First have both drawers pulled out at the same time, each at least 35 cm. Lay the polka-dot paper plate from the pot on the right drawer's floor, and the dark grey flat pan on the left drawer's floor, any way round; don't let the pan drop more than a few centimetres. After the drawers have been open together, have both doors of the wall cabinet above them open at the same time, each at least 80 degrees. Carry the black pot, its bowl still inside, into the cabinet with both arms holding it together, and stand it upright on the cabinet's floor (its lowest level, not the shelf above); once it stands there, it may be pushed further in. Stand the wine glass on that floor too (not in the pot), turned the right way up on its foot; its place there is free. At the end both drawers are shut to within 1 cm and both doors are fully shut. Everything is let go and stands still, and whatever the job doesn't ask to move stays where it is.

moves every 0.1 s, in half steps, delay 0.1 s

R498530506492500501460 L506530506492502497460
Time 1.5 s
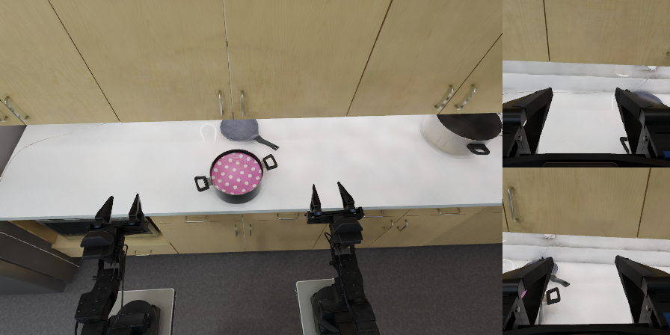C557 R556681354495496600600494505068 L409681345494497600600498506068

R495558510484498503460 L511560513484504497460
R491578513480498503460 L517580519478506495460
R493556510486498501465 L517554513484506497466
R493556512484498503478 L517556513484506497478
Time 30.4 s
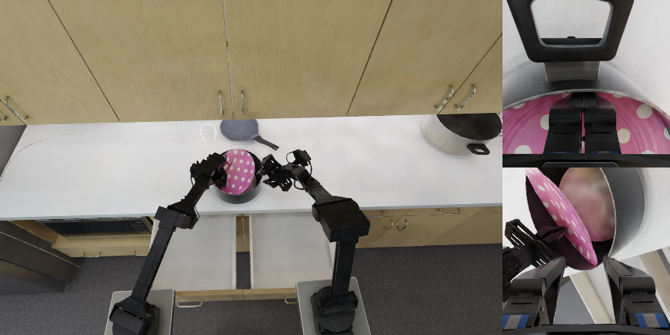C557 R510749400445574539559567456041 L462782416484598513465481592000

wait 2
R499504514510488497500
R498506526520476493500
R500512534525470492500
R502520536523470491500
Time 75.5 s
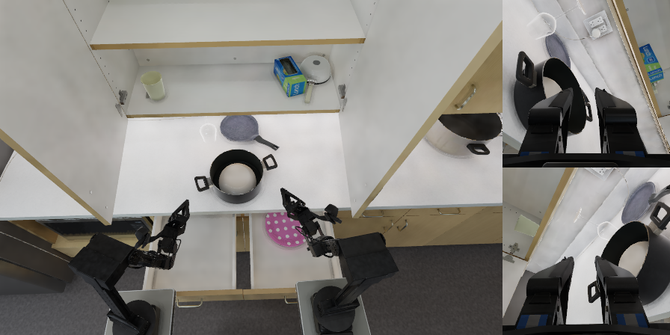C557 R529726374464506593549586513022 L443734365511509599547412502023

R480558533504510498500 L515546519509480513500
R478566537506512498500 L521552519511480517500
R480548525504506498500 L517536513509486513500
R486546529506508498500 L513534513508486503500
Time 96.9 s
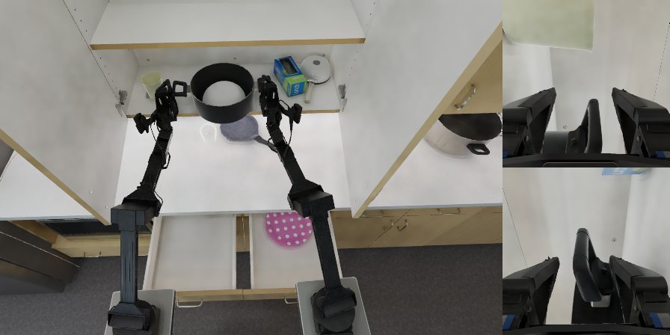C557 R514685470491497600499600503055 L427687465489498599500400498061

R520496503 L534490496502506502500
R514500503 L506490498
R516500495 L495492490
R513500487 L491492481
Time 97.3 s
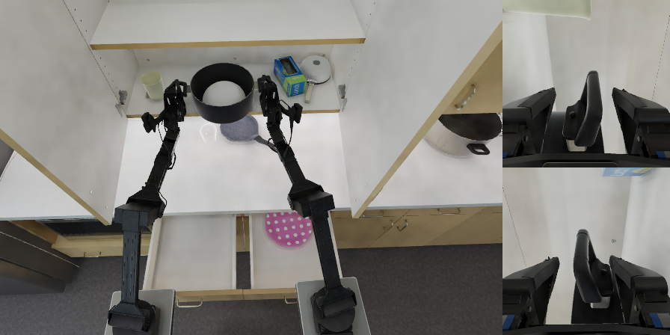C557 R515686470492497600499600503055 L432688465492498600500400498061

R513494461 L493484453
R512472437 L495474428
R506468438506500494500 L498470432504498504500
R502472430506500494500 L505478428504500506500
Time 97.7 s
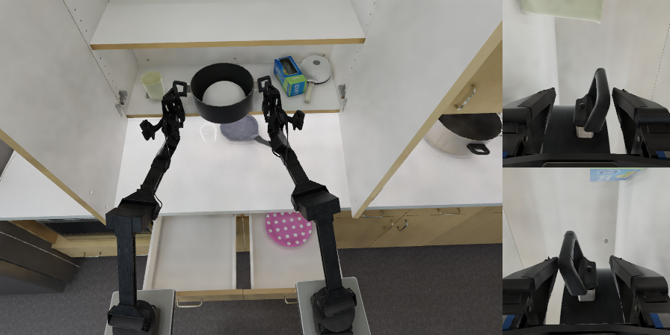C557 R518688463493498600499600502055 L430688456490498600499400498061

R501480420 L513484421
R498478410 L514486413
R492480433 L510482439
R494494435503496492500 L515488449501500508500
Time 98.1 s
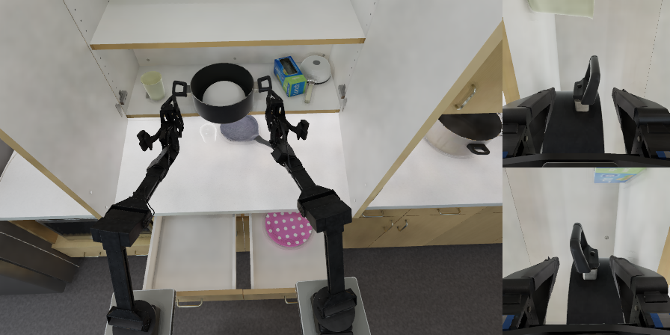C557 R519687451493497600500600503055 L432687444491498600500400498061

R502512430501494486500 L523500449499502516500
R504514436503496486500 L523498453499502516500
R509530446503494478500 L528498464498502524500
R513548453502490468500 L530502472498502534500
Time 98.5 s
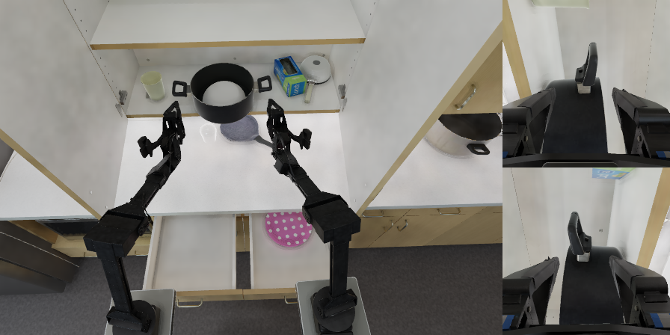C557 R520691441490497599509600504055 L435688437492498600511401499061

R512538467502492474500 L523500479498502526500
R524542469502494472500 L527502482498502526500
R526550466502492468500 L529506480498502532500
R520542471502494476500 L525502484498502526500
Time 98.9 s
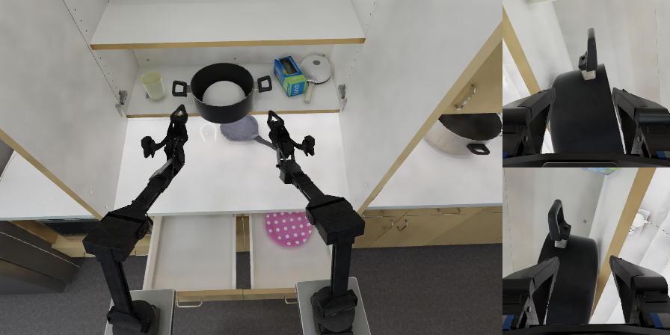C557 R522701436484499599528596505055 L439689434493499600530405501061

R520546471500494474500 L529502482498504526500
R522554467502492468500 L529504482498504532500
R518546471500492472500 L525502484498502526500
R524552473500494472500 L529504482498504526500
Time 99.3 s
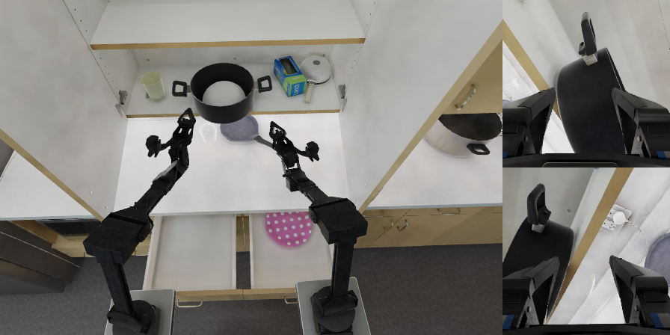C557 R526710431479502598545589508055 L444691431496500600548413502061

R524568473498492466500 L533504480500504532500
R517556479500494474500 L525504484500502524500
R521570487498492472500 L531504482500504528500
R519584489496490466500 L533506480498504534500
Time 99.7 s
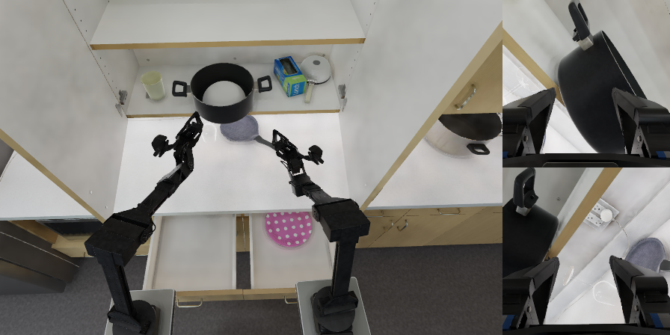C557 R528715429475504597558580512055 L448692429498501600562421502061

R522592495494486462500 L539508480499506540500
R522592499493484459500 L545506481499506542500
R521592509493484459500 L543508487499504542500
R517584519495482460500 L543508489499504540500
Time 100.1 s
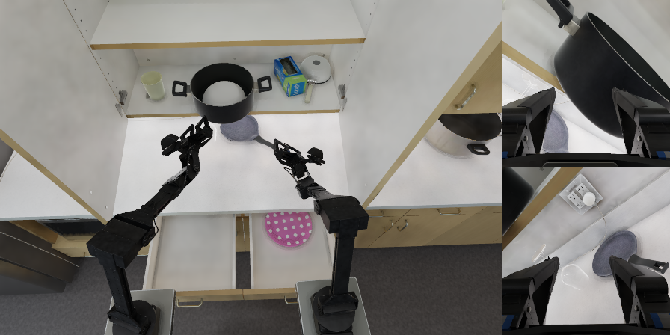C557 R531729429468513594575563517055 L455694427501502600581441500061

R517582523494482462500 L544510495499504540500
R516582527494482462500 L546510499499504540500
R518582527494484462500 L546516505499502540500
R518584527495482460500 L548520507499502540500
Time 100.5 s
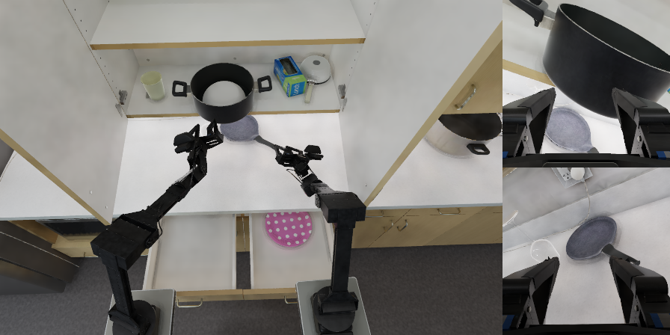C557 R533744435461525589587540527055 L463694426503502600595468498061

R514580527494482462500 L550520509499502540500
R520580529494484462500 L552520509499502540500
R518580529494484462500 L547518515500502538500
R520578529494484462500 L543516521500502534500
